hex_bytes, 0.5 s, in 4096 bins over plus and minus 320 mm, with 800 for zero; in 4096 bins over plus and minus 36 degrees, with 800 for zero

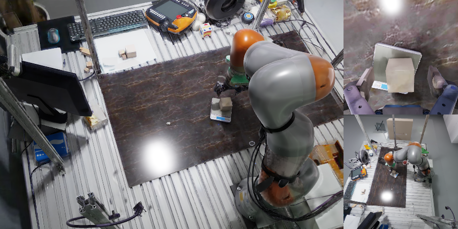R 362 1260 748, 0 100 0, 100 0 10, 79. Camera 1349, 6 89 44, 100 -7 0

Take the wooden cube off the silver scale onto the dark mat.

79880185A800800800024
